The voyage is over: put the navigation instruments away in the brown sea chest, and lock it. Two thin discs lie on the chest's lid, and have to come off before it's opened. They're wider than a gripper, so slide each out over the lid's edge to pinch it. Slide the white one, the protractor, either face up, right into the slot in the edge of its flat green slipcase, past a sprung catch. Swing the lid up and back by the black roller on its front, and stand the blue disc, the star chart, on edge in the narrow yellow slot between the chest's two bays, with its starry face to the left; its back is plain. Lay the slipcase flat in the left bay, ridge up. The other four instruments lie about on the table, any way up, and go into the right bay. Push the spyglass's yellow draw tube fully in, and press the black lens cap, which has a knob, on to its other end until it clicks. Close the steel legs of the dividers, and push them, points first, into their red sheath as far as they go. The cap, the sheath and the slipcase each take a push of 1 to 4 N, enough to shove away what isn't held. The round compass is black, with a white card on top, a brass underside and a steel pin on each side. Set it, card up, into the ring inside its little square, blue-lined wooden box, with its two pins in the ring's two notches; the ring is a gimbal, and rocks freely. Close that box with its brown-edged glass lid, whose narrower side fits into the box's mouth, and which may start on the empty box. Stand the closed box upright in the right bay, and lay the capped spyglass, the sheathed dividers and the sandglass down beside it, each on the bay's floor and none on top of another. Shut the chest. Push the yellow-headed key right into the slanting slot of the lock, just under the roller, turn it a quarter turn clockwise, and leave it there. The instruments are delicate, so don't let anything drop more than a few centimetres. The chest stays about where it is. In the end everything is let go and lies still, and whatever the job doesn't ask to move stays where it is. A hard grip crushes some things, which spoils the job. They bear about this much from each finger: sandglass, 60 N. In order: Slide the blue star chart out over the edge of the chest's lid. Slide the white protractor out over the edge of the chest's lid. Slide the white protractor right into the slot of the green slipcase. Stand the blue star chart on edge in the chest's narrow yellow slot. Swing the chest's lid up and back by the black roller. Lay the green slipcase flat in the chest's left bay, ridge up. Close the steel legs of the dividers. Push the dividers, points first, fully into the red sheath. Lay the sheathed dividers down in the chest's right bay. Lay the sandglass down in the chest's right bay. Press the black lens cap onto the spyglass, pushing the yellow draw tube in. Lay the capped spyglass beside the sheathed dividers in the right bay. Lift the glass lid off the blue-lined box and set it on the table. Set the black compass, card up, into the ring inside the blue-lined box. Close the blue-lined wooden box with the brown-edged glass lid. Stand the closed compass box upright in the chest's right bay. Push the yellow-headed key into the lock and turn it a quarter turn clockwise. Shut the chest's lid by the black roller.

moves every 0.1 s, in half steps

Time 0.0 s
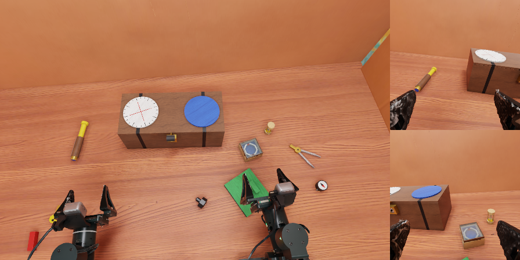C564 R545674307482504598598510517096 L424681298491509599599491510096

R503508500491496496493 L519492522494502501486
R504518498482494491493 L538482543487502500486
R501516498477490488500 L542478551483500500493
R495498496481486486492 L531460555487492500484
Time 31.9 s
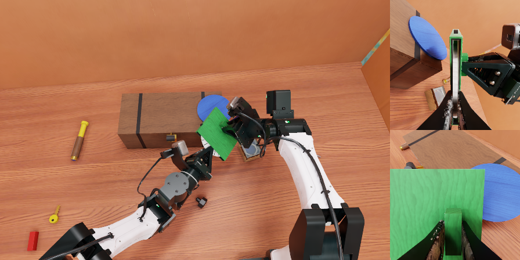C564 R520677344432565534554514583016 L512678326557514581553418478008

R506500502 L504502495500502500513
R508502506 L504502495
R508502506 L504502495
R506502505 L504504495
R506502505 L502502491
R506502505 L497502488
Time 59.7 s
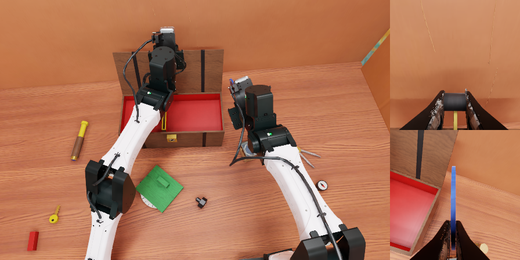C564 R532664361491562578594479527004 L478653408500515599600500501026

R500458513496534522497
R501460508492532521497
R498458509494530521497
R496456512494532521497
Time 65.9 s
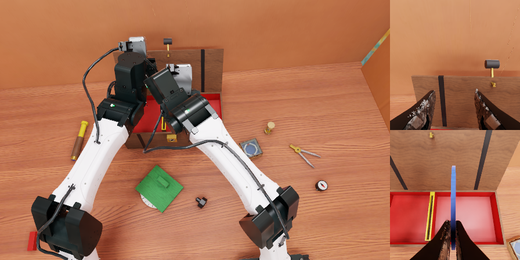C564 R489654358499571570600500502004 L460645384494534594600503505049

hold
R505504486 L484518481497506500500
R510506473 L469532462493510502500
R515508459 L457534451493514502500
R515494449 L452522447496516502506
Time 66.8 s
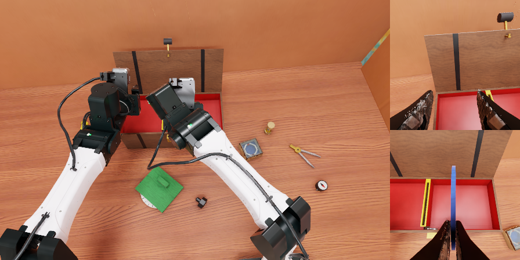C564 R491658350500573569600498501004 L449659367504544590600503494054

R475504467 L484542441494524505500
R469504477 L490542440494524505506
R466502492 L493542440494524505506
R463506503 L495544439494524505500
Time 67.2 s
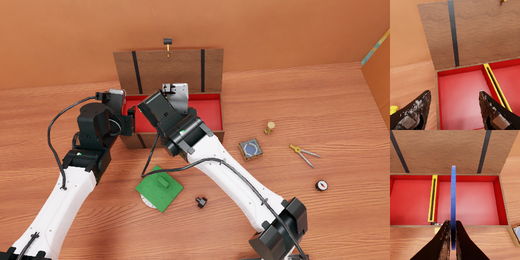C564 R486659348499572569600500502004 L446669354514551585598504482060

R459508515 L497544440494524505500
R458510519 L500546440494526505500
R458506519 L503546440494526505500
R460504520 L507546440494526505507
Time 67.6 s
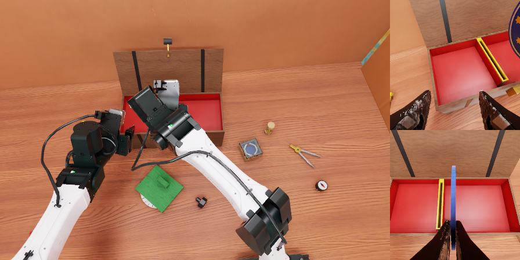C564 R480661352499572569600500501004 L445678342522556580596503471062

R460502520 L511546438494526505507
R462502521 L511548438494524505500
R467504518 L514552438494524505500
R472506514 L517554438494524505500
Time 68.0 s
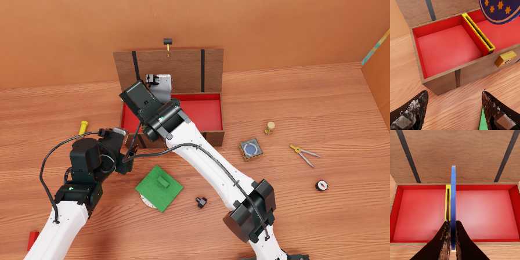C564 R475661356499572569600500501004 L446687330530561574592503461066

R476508509 L518554439492524504500
R479508504 L521550441492524504500
R483510502 L529550441492524504500
R486510499 L531554438492524504500
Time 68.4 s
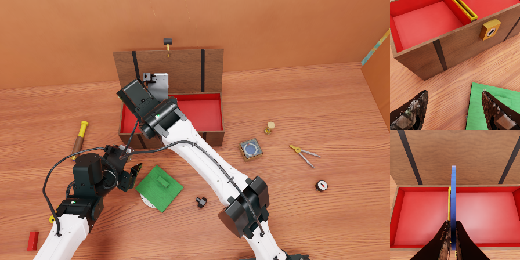C564 R474663358499572569600500501004 L449694321535564568588501453066

R487506498 L524536458495518504500
R488506496 L534534461495518504500
R488508496 L541536458495520504500
R488512496 L544546451492520504500
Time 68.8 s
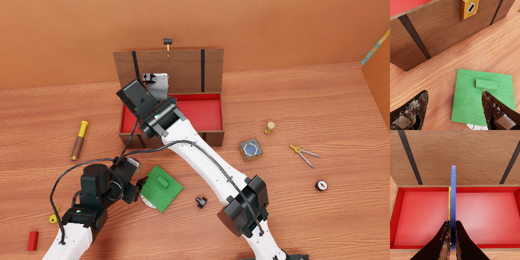C564 R473663359499572569600500501004 L453701312540568561584500445066

R489512494 L532534467495516504500
R493518492 L531524475498512503500
R493520492 L529518481500510503500
R494522491 L527520480499510502500
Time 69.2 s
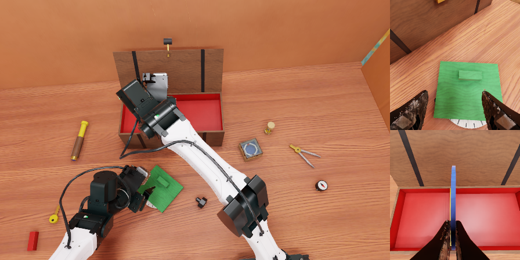C564 R473663359499571570600501501004 L459706306545571555579498438066

R493518490 L521520486498506503500
R494518488 L518516489
R496516489 L513514492499502502500
R496514489 L509514494
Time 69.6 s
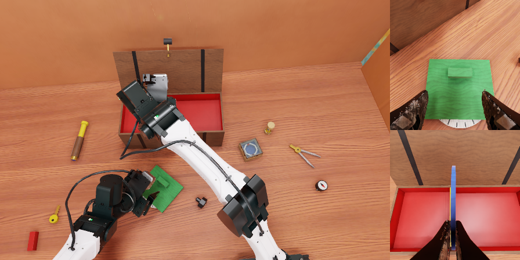C564 R473665359499571570600501501004 L462708303546571553577498436066

R496512489 L509514494499502504500
R494510491 L510514493
R496510489 L509514494
R496504489 L504512498
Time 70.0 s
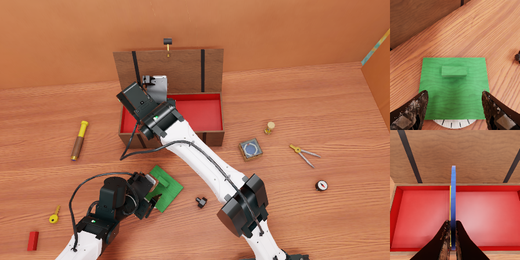C564 R472666359499572569600500501004 L464710301547572551575498434066

R496500492 L502508501
R496498492 L499506504
R498496493 L499504504
R499494494 L499504504
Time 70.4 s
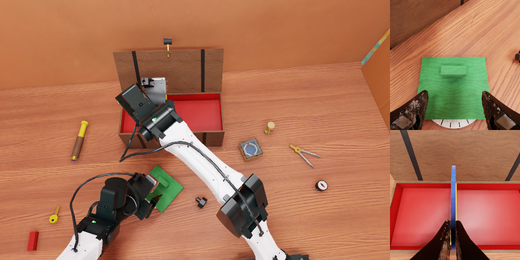C564 R472668358499572569600499502004 L464710301546572552576498435066

R502490497 L499504504
R504488498 L500504503
R503488500 L500506500
R503486500 L500506500
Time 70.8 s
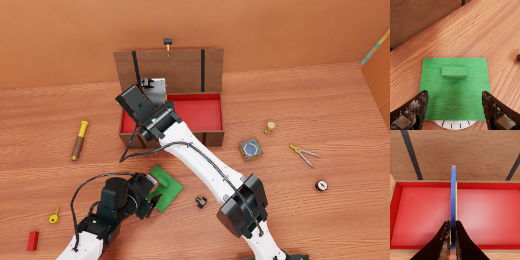C564 R472668358499573569600499502004 L464710302546572552576499435066

R503486500 L500504500
R503488500
R503492500
hold
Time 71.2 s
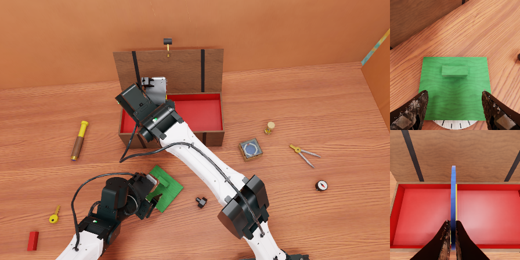C564 R472666358499572569600500502004 L464711301545572552576499435066

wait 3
R499504502
R499508502498500499497
R497514500497500498497
R498520503
R495524504495500496497
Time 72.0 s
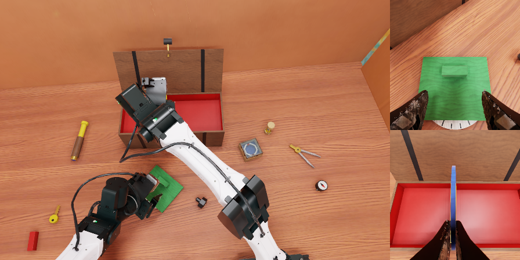C564 R472666358499572569600499502004 L464711301545572552576499435066

R494528505495500496497
R492530507
R491528508
R491528508
R491528508
R491528508
R491528508
R491528508
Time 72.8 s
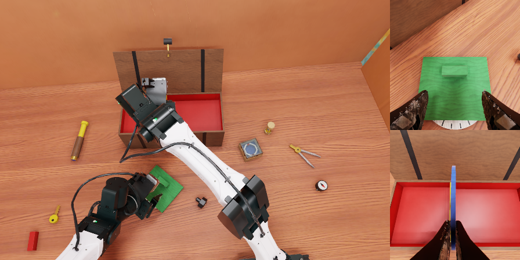C564 R472667357500573569600499502004 L464711301545572552576499435066

R491526508
R492522507
R495520504
R495520504
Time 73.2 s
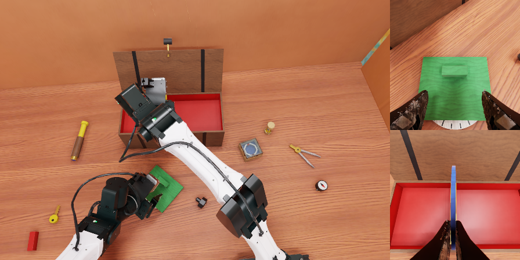C564 R472668358500572569600499502004 L464711301545572552576499435066

R496520502
R497518500
R500506497
R501490496
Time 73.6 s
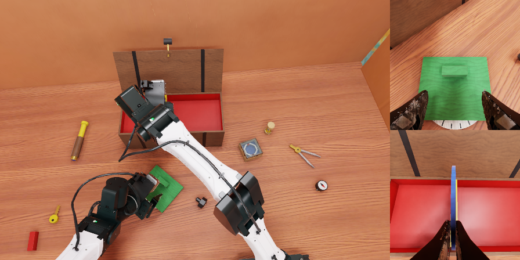C564 R471672359501574567600497502004 L464711301545572552576499435066

R501488496
R502488497
R502488497
R502488497
R502488497
R502488497
R502488497
R502488497
R502490497
R502490497
R501494498
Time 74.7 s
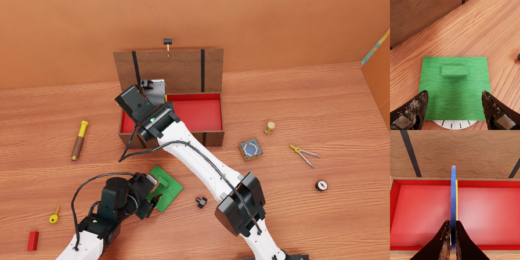C564 R471670358500574568600498502004 L464711301545572552576499435066

hold
R500504500
R500504500
R504524505491502498497
R507542510486502499497
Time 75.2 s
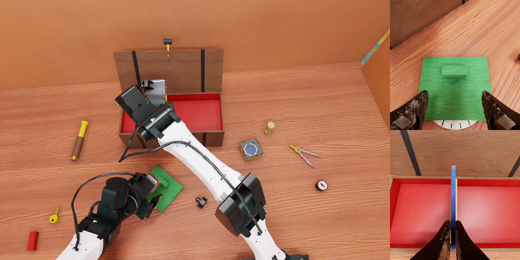C564 R471670357500575566600498502004 L464711301545572552576499435066

R500558513480502500497
R499572522477502501497
R498568523483502500497
R497574520481502498497
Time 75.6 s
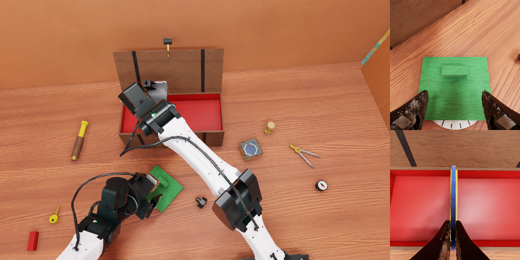C564 R472676358499581559600499502004 L464711301545572552576499435066

R498568519483502500497
R497566520483502500497
R498560516486502499497
R498558513487502498497
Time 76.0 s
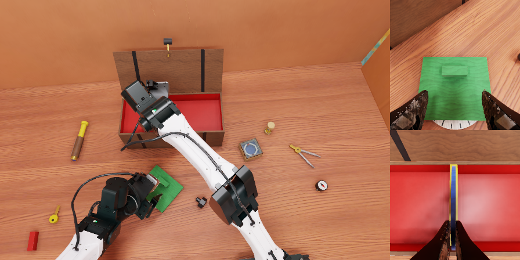C564 R472679359499583555600500502004 L464711301545572552576499435066

R498556513487500498497
R498560513486500499497
R498564513484500498497
R497562510484500498497
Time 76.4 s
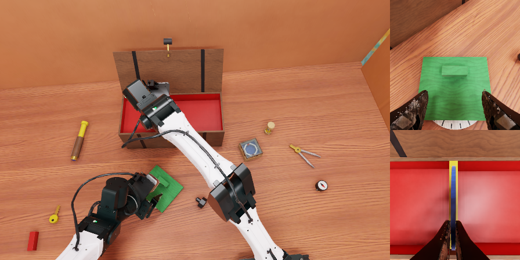C564 R472682360498586551600501502004 L464711301545572552576499435066

R497560510487502498497
R497556510488502499497
R498548509490502497497
R498544509491500498497
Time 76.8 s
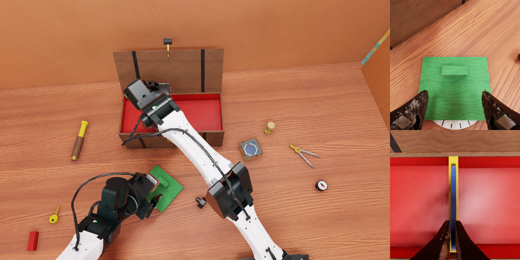C564 R472684360499587549600501501004 L464711301545572552576499435066

R498542509494500498497
R500542507492500497497
R500542507492500497497
R500540507494500498497
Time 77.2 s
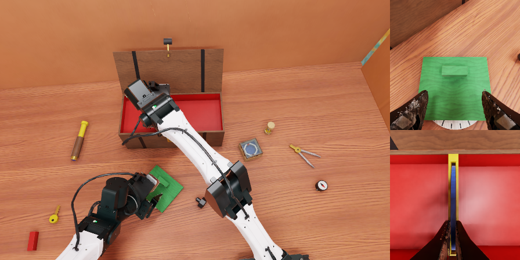C564 R472688360499588547600500501004 L464711301545572552576499435066

R499528504
R500506503
hold
hold
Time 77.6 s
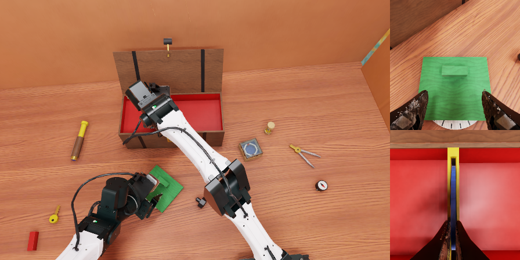C564 R472690361499589546600500501004 L464711301545572552576499435066

R500498500501500498517
R500498500501500498517
R502498501501500498512
hold
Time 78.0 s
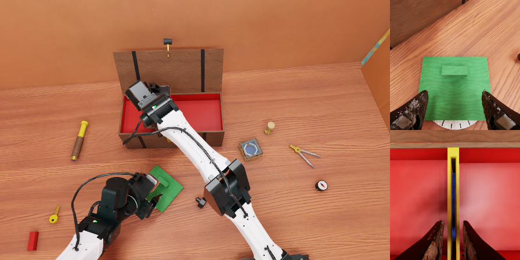C564 R472690361499589546600500501020 L464711301545572552576499435066

hold
hold
L511518516498502499500
L520532527
L523540527
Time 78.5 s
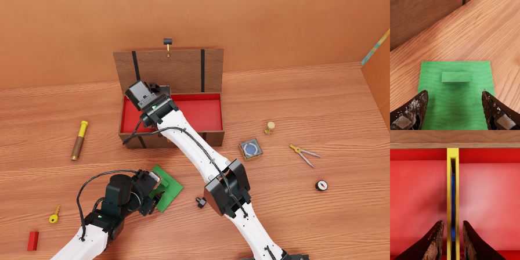C564 R472690361499589546600500501020 L466714305546572552575499434066

L515526514
L511518516
L511516518
L508518519
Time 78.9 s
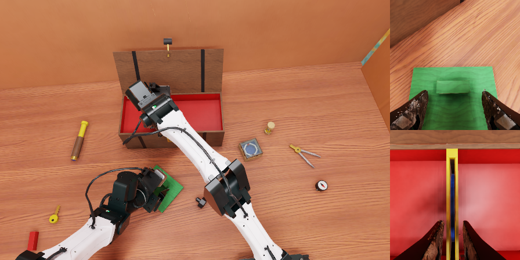C564 R472690361500589546600500501020 L468717307547572551575498433066

L505518514
L502514514
L502514514502496501500
L502514514
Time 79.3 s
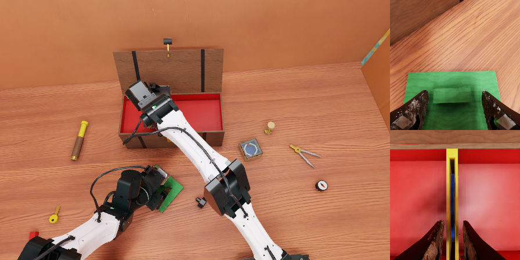C564 R472690361500589546600500501020 L471720309548571551574497433066

L502516511
L500512510
L497506508
L495502506
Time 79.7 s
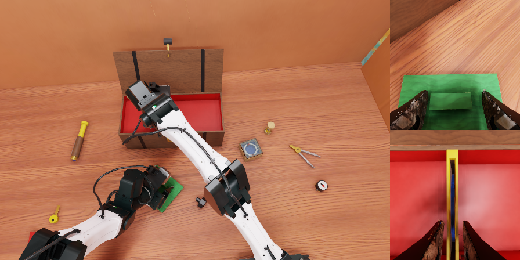C564 R472689361500588547600500501020 L472721310549572550574496433066

L494502505
L494502505
L494502505
L495502504
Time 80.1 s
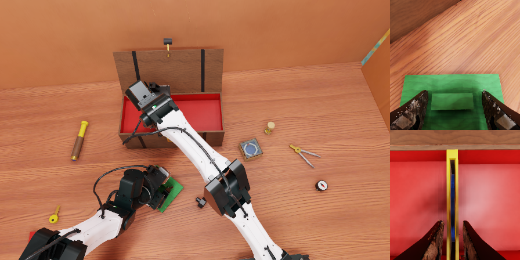C564 R472690361500588547600500501020 L471721310548572551575497434066

L496502502
hold
hold
hold
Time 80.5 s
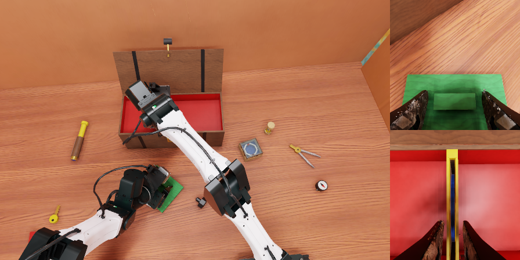C564 R472690361500589547600500501020 L471721310547572551575498434066

hold
L500500500500500500460
L500500500500500500460
L500500500500500500460
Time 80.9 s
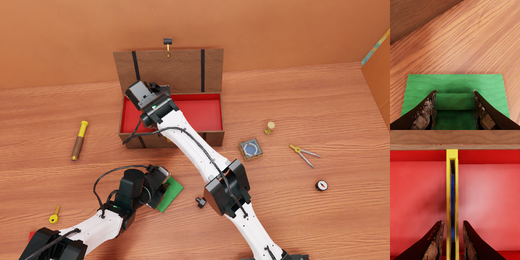C564 R472690361500589547600500501020 L471722310547572552575498434043

L500500500498500499460
L500500500500500500460
L500500500500500500460
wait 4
R498474499505500504500 L500482500
R498448496507500508500 L502462501503500500490
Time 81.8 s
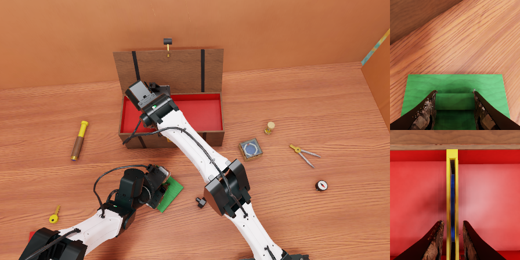C564 R472690361500589547600500501020 L471721311547572551575498434043

R500436497510500510500 L502444504505500496490
R501426498512500511500 L503428510511500496490
R519420494512496511500 L501412516512498494490
R537410490513494512500 L495406514512494494490
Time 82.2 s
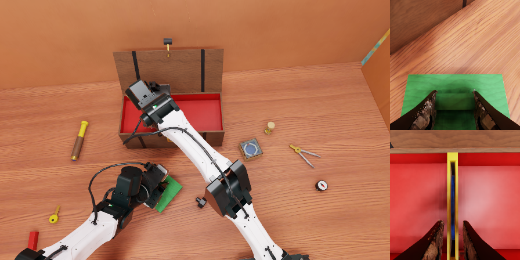C564 R472687361498588548600501502020 L470714309546573551576498435043

R563412482513488510507 L490408513512492494490
R584422480510484507507 L486414512511490496490
R593438475505482504500 L484422511508490496490
R567456477502484504500 L486438512508492496490
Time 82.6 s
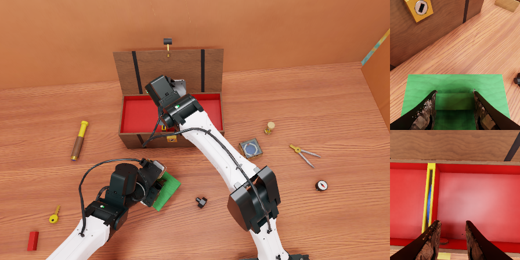C564 R485678359494585552600503506026 L469703309545572553577497437043

R561468475502482504506 L484438515510490497490
R566474472502478504506 L480436513507488498490
R581474468500476503500 L478426513508486496490
R562466477504482505500 L481434516511488496490
